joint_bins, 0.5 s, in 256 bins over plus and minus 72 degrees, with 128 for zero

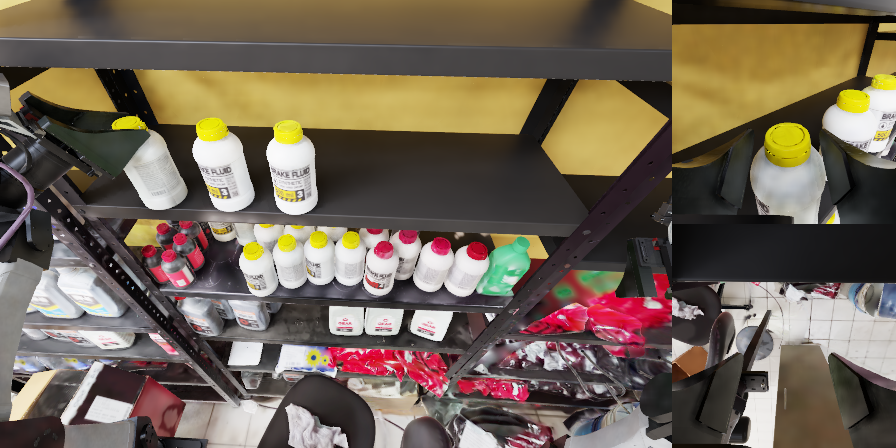R joints -36 98 124 -93 -16 -33, 275 -563 195, 46 1 -89, 1 -100 -1, 87. L joints 16 79 94 20 53 -29, 368 353 460, 70 -63 35, -67 -74 -1, 67. Camera -49 9 703, 68 3 -74, 5 -100 0

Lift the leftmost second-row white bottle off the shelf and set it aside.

128 128 128 128 128 128 255 128 128 129 128 130 128 192
